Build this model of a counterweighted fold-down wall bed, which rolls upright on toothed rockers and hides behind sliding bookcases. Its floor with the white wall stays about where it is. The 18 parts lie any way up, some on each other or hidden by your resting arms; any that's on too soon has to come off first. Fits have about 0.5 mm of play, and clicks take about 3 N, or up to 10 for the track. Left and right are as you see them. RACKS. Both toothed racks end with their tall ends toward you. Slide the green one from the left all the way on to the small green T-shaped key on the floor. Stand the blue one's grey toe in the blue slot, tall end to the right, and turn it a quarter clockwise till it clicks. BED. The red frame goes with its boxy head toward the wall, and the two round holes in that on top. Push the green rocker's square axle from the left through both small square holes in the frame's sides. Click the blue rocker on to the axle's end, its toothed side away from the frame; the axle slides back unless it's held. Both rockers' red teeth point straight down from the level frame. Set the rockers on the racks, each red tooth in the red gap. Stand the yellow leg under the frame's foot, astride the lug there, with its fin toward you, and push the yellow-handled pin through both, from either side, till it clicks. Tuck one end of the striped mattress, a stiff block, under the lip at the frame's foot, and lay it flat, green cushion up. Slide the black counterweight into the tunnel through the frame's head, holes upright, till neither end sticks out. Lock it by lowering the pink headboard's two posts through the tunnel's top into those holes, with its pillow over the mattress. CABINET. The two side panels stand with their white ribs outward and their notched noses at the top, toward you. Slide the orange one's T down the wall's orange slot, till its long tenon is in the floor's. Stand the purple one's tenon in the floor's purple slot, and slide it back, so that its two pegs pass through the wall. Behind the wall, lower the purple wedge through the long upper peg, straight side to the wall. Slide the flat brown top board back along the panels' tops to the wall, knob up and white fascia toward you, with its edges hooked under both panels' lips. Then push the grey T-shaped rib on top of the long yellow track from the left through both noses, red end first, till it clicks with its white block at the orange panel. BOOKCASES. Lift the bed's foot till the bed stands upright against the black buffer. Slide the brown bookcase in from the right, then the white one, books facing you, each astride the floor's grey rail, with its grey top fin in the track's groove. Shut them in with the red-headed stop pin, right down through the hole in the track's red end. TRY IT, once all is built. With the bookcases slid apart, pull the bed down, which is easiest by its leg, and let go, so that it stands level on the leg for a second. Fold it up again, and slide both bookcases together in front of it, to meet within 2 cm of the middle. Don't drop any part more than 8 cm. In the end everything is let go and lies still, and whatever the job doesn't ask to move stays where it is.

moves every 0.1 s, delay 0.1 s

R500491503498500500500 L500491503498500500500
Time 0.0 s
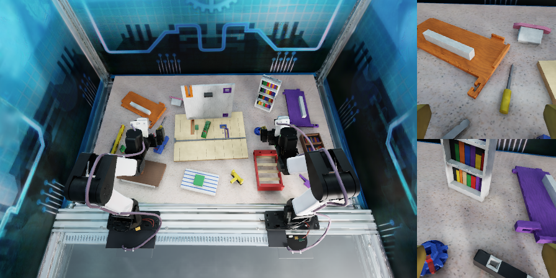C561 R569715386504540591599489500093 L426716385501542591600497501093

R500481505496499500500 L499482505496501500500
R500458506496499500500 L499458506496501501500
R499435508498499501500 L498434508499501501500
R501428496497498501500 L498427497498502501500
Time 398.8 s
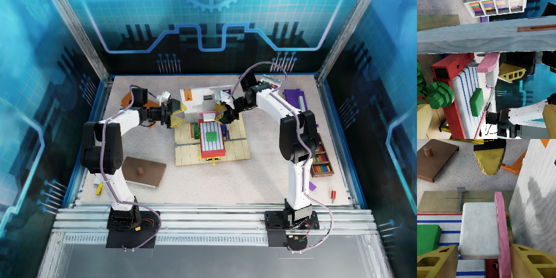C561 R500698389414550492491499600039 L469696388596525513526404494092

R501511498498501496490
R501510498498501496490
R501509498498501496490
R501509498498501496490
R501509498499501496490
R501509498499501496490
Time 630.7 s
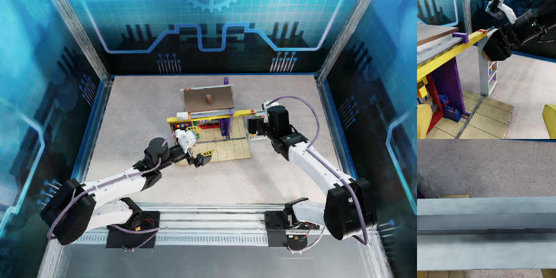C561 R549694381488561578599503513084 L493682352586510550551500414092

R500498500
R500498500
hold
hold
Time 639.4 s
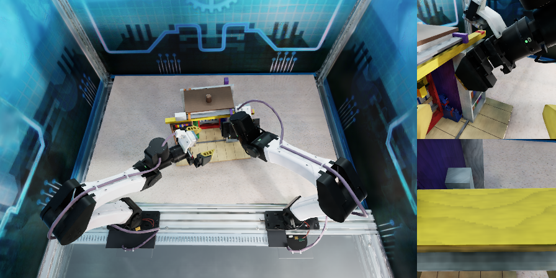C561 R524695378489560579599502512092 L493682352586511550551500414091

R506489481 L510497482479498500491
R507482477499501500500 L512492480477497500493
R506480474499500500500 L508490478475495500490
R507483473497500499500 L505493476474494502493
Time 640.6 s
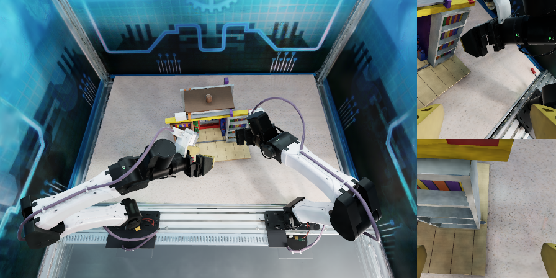C561 R539696367490575566599498517092 L492666333572549550569456443071

R531489484489491498500 L450519564483457537500
R532482484491490498500 L446514553486461533500
R534473481493489499500 L448509540490468529500
R536470476493488499500 L451507533491472527500
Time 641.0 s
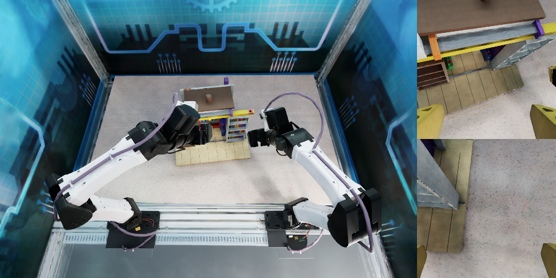C561 R551696365490582556598497521092 L483667355529573561596475484071

R539463463494485500500 L458509528492477524500
R542458451495482501500 L463510527493480521500
R533456441498481503500 L471516520495487516500
R521457436500480504500 L479519515496492512500
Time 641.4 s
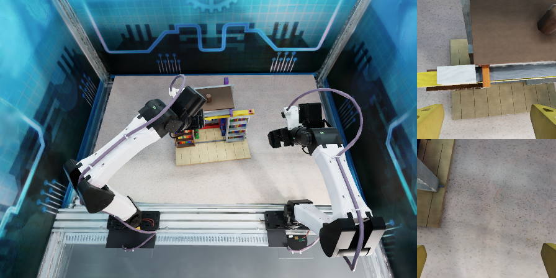C561 R569685357488584553597497526092 L474668365503580560599492506071

R503468444500481505500 L486516507497496509500
R495476455500485505500 L490514504497497508500
R487486471499488505500 L492514503497498508500
R486491481499491505500 L492514503497498507500
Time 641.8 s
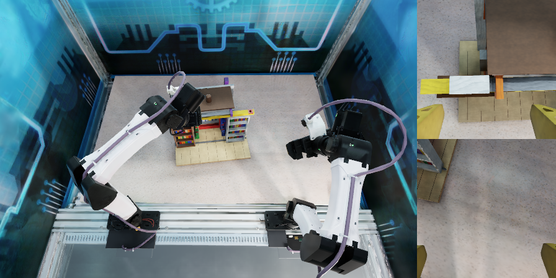C561 R576676344483582554594497535092 L472668367499580559599494510071

R487492488500493504500 L492514503497498507500
R490491491500496503500 L492514503497498507500
R492490493501497503500 L494512502497498507500
R493490493501498503500 L495508500498499505500
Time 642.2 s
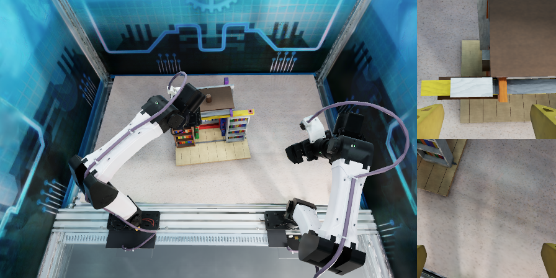C561 R574676342478583552592499540092 L471670368496581558599497511071

R494492494501499503500 L496503499499499503500
R496495496 L497499498
R498498498 L498499499
hold
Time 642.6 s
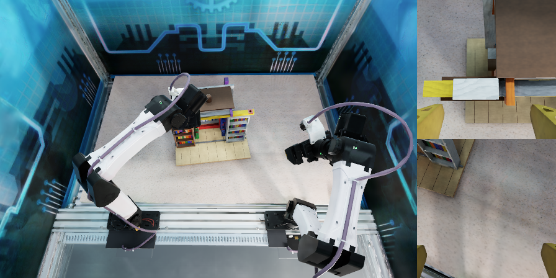C561 R573673340476582552591501542092 L470672368493582557599501512071

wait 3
L500501502
L500504504501501499500
L501505507
L503504508
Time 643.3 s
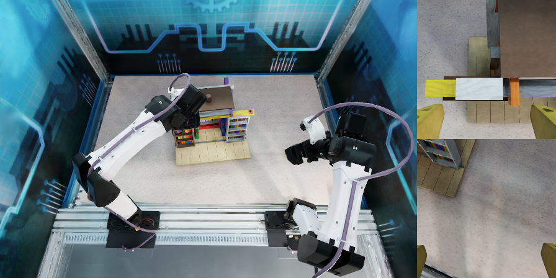C561 R572673340475582552591501541092 L469674368491582556599502512071

L505501509503502497500
L506503509503501497500
L505503508502501497500
L506499507503501497500
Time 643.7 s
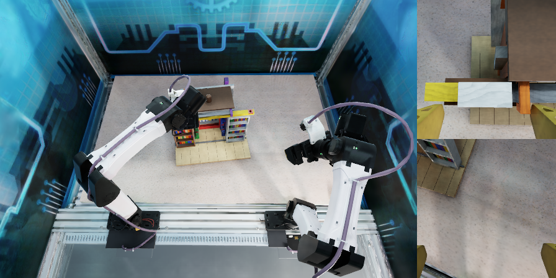C561 R572673340475582552591501541092 L468676369490583555599504513071

L507498507503502497500
L507498506502502497500
L507498505502502497500
L506497505502501497500
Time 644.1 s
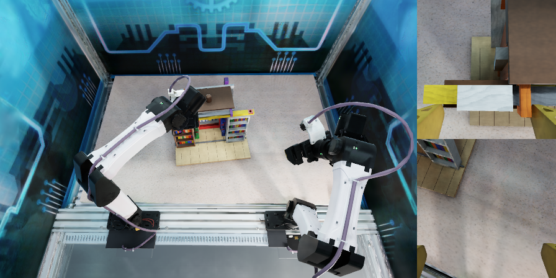C561 R572673340475582552591501541092 L467676369490582556599504512071

L507497505502501497500
L506498504502501497500
L505498503502501498500
L504499502
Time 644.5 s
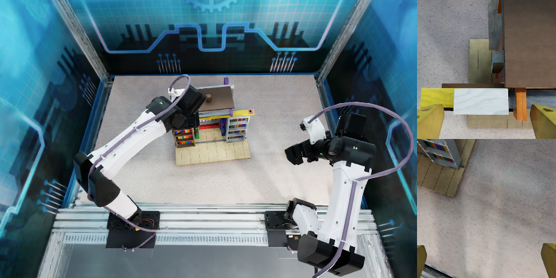C561 R572673340475582552591501541092 L468676370491582557599502512071

L502500500
hold
hold
hold
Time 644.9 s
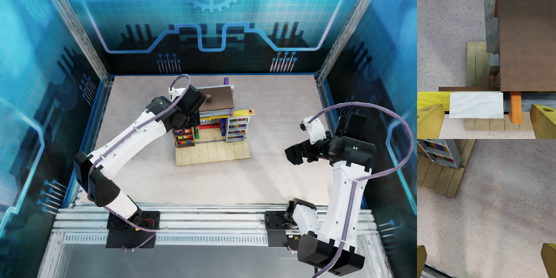C561 R572673340475582552591501541092 L469675371492581558599501512071

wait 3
L500500499499500500495
L500500499499500500495
L500500499499500499491
L500500499499500499491
L500500499499500500491
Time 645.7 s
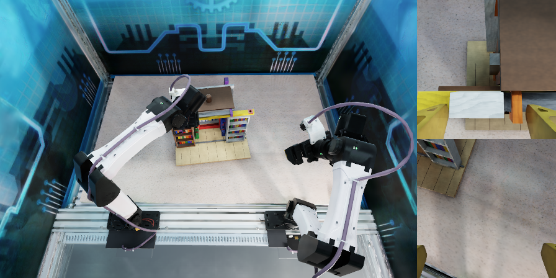C561 R572673340475582552591501541092 L469676371492581558599501512061

L500500499500500500491
L500499499500500500491
L499499499500500501491
L497499499500499501491
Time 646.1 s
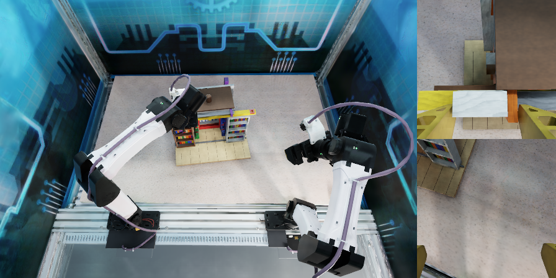C561 R572673340475582552591501541092 L470676371494582557599499511049

L496499499500499502491
L496499499500499502495
L496499499500499502495
L496499500500499502495
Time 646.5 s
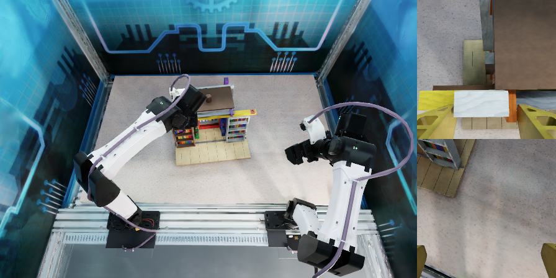C561 R573673340475582552591501541092 L470676371494582557599499511048

L496499500500499501506
L497499500
L497499500
L497499500
L497499500
L497499500
L497499500
L497499500
L498499500
L498499500
L498499500
L498499500
L498499500500500501522
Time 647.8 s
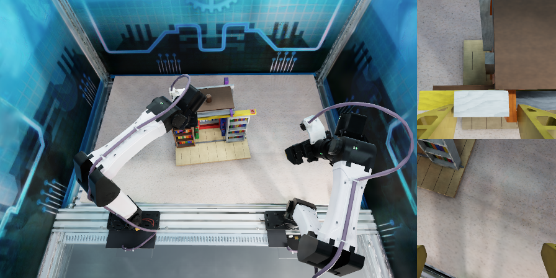C561 R573673340475582552591501541092 L470676371494582557599499511048

L498499500501500501522
L501500501501500500513
L506500503501501497500
L507500503501501497500
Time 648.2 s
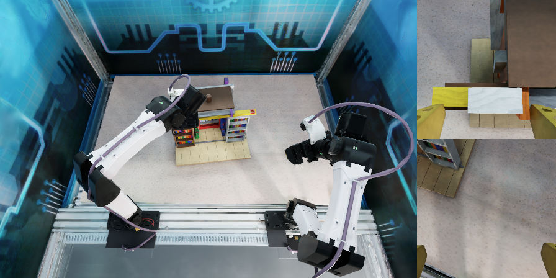C561 R573673340475582552591501541092 L468676370490582557599503512069

L507500503501501497500
L506500503501501497500
L506500502501501497500
L506500502501501497500
L506500502501501497500
L505501501
L504502500
L502503499
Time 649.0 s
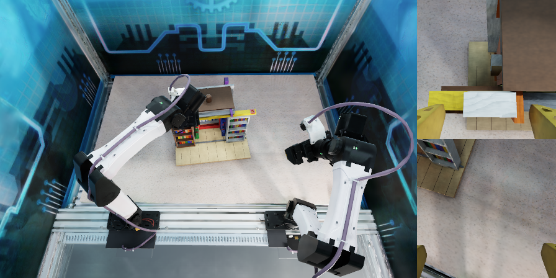C561 R573673340475582552591501541092 L469675371492581558599501512069

L501503498
L501503497
L501501498
L500501498
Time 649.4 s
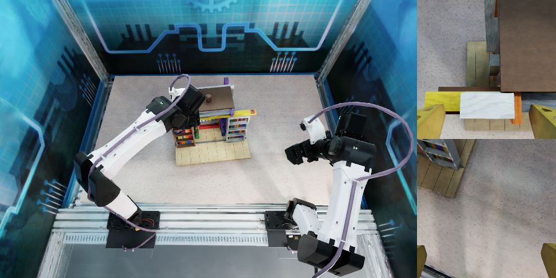C561 R573673340475582552591501541092 L469676371492581558599501512069

hold
hold
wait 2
R513508502497504497492 L499495495
R526516503493509495492 L499490491499499501500
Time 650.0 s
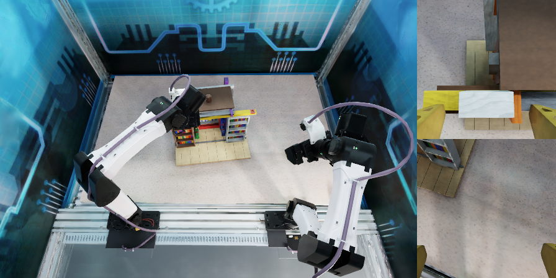C561 R573673340476582552591501541091 L469676371493582557599501512069

R551533501486519493476 L499483486
R569548497480525493480 L498476481
R576558485476528494471 L499469478499501501500
R574561474474527495480 L496467477498503501500
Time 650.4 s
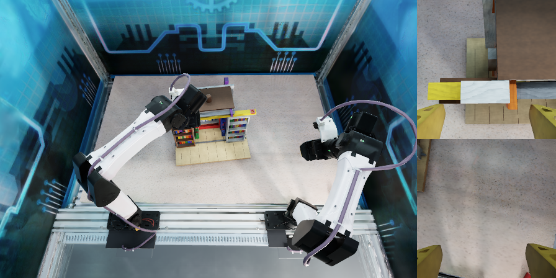C561 R589681341491589545598501518061 L470673368493582557599501511069

R566559461474524497484 L473477483495505503500
R560555452474523498494 L453489488491506504500
R549554445474521500500 L438500488488510504500
R539552442475519502500 L433508486486513505500
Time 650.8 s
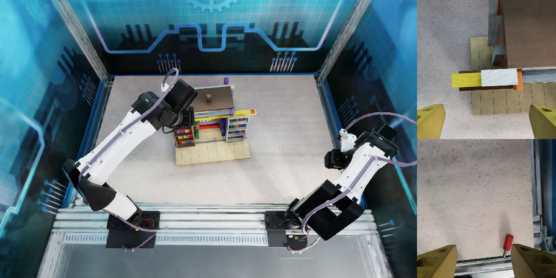C561 R613699330503598521599501484041 L463665365496583555600500507069

R522540452481512504500 L439513477486519503500
R509529464486507505500 L445514473487523501500
R499518479491501504500 L448515464491528498500
R493513487494498504500 L451514458495531496500
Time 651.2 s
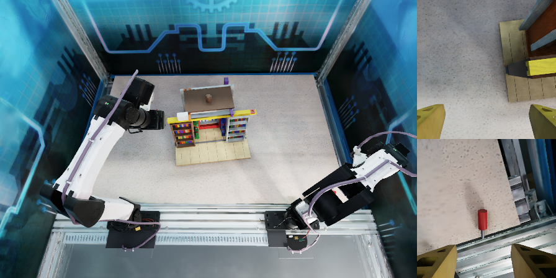C561 R623709318503600505594498466041 L438668361499589546600502499069

R490510490495497505500 L461513452504535495500
R489510491495497505500 L471510451511538494500
R488510491495497506500 L488508462514534496500
R488510491495497506500 L500504475514530498500
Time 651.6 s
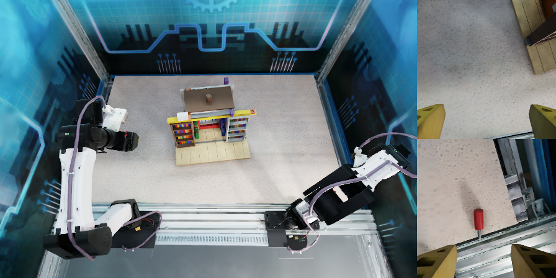C561 R623710317504600504594498466041 L418673345510587548598500480069

R489508492496498505500 L513502489509524498500
R492505494497498503500 L513500497504517497500
R494502496498499502500 L512499500501511496500
R496500497 L509499500500507496500
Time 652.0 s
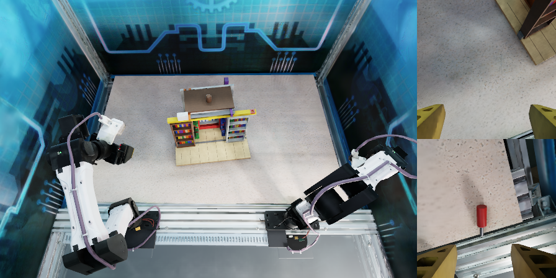C561 R622712316501600501595499467041 L418674341519582554592504462069

R496499498 L507500499499504496500
R496499498 L506501499498502496500
R496499498 L505501499498501496500
R497499499 L503501499498501497500
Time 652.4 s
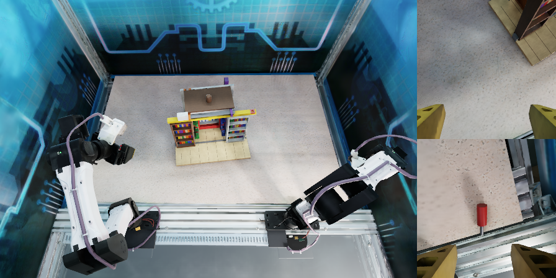C561 R622712316501600501595499468041 L420673341522581554591503458069

R498499499 L502500499
hold
hold
L499498500
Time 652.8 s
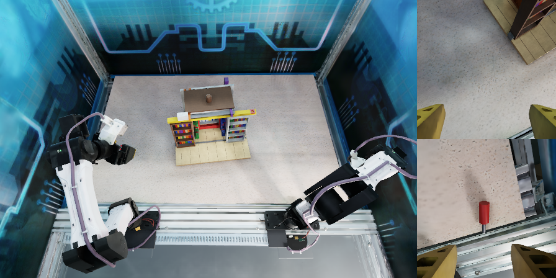C561 R621712315500600500595500468041 L420674341525582552590500457069

L499498500
L499497500
L500497501
L500497501
L499498501
hold
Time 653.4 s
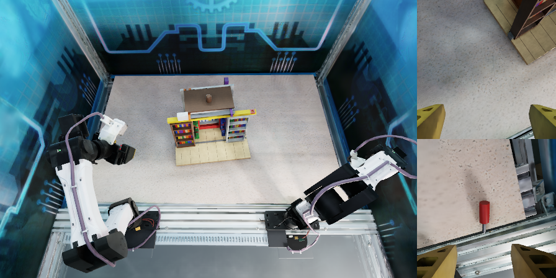C561 R621712315500600500595500468041 L420674341525582552591500457069

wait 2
R503511502501501499500
R506521504502503498500
R506533504502503497500
R510537506502503496500
R512531507502504496500
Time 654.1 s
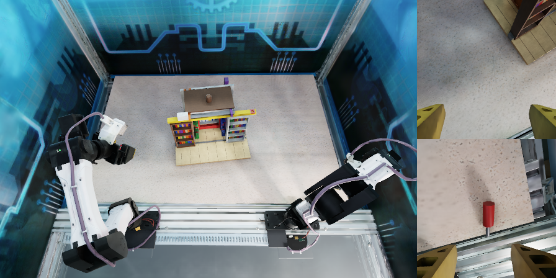C561 R619718314498600499595501468041 L420674341524582552591500457069

R514527508503503496500
R513523508503503496500
R511521506502502496500
R509519505502502497500
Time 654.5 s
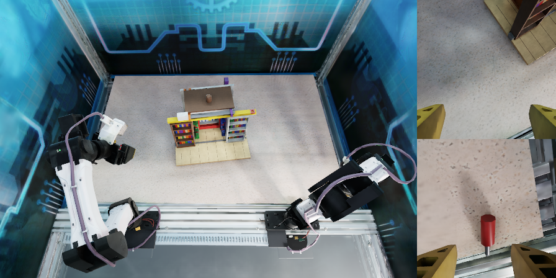C561 R620725315499600500594501467041 L420674341524582552591500457069

R508516505502502497500
R508515505502502498500
R507513504501502498500
R506513504
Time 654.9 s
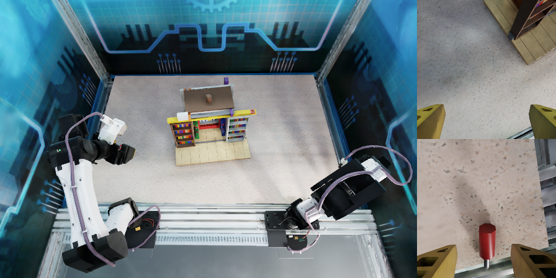C561 R620729315499600500594501467041 L420674341524582552591500457069

R504514503
R504514502501502499500
R504512502
R505509503
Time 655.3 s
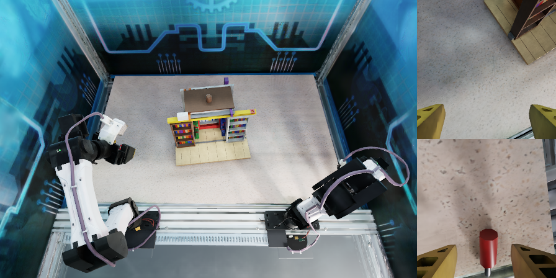C561 R620731315499600500594501467041 L420674341524582552591500457069

R506507503
R505506503
R505506503
R503505502
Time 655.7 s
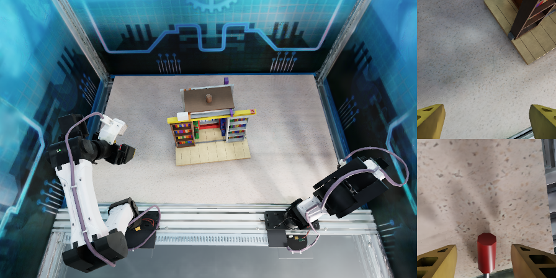C561 R620732315499600500594501467041 L420674341524582552591500457069

R503503502
R502502501
hold
hold
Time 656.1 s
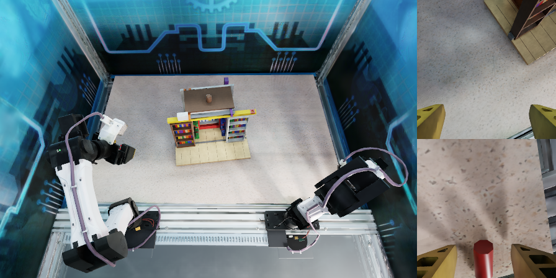C561 R621733315500600501594500465041 L420674341524582552591500457069

hold
hold
hold
R499500499499500501460
R499500499499500501460
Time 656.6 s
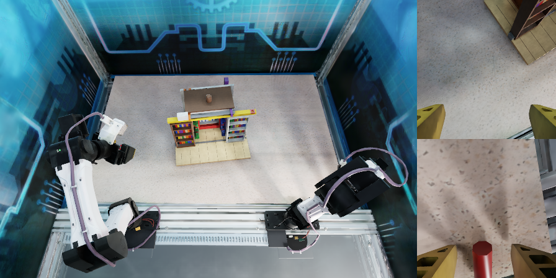C561 R621733316501600501594500465030 L420674341524582552591500457069

R499499500500500501482
R499499500500500501487
R499499500500500500487
R499499499500500500487
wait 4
R498491499499500501490 L510501510500498498505
R497483498 L520502520500497495505
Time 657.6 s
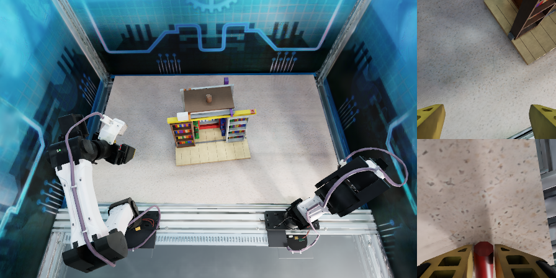C561 R621733315500600501594500465014 L420674341524582552591500458070

R501474504500499497490 L547504533500496489513
R509465514502498491490 L565508542499492483511
R515465535505494482490 L576510538497489479514
R515470551508490477490 L577509533496485477508
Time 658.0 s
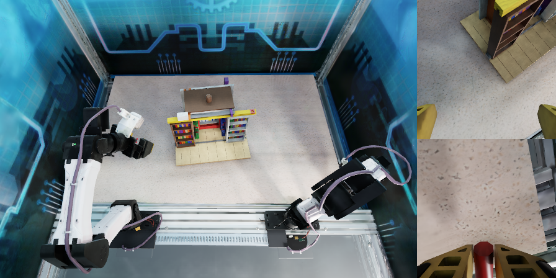C561 R621728317503600501594497466014 L439674348537578550586490450086

R509473561511488475490 L568504524497484479500
R510472567516489472490 L561499516498485480500
R504465577523489471490 L554498509497486481500
R495460584528488471490 L552500504496488482500
